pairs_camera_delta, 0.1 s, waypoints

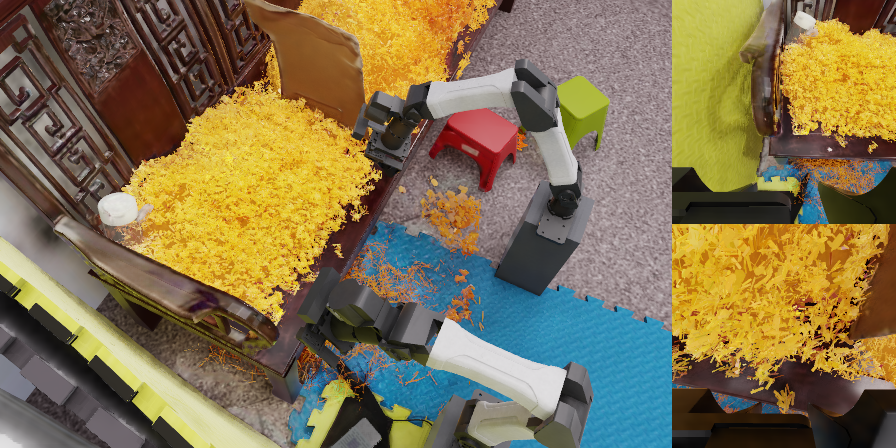R 149 -150 1495, -30 41 86, 26 -84 48, 56. L -23 199 1067, -67 5 74, 44 -78 45, 73. Camera 1592, 0 -50 -86

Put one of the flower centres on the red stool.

R: position x=-5 y=+5 z=+11 rotation rx=+0.6 ry=-0.6 rz=+0.8 grip=-6 | L: position x=+0 y=+0 z=+0 rotation rx=+0.0 ry=+0.1 rz=+0.0
